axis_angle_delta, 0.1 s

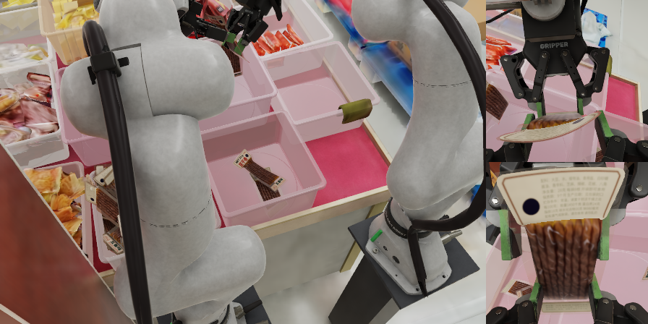R 577 -55 340, -36 72 -60, 93 23 -28, 51. L 580 -33 387, 0 -82 -57, -94 -19 27, 69. Camera -283 304 1113, 53 -24 -82, -41 -91 0

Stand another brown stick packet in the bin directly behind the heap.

right position: 0.0 0.0 0.0; rotation: -0.95 -0.26 -0.15 0.1; gripper: 1.2
left position: 0.8 -0.4 -0.5; rotation: 0.16 -0.61 0.78 1.3; gripper: 2.9
